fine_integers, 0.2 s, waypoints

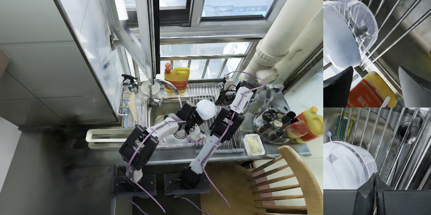R 419 -349 80, 47 48 -74, 30 -88 -38, 0. L 335 -195 87, 31 -60 -74, -32 66 -68, 65. Camera -114 -4 982, 50 -2 -87, -4 -100 0
41933,-34913,7966,-25474,-2478,-7656,0,33497,-19470,8682,-6318,27002,-10509,6517

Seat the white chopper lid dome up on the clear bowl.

41842,-34842,7746,-25437,-2397,-7536,0,33066,-19082,8074,-6175,27088,-10825,6574
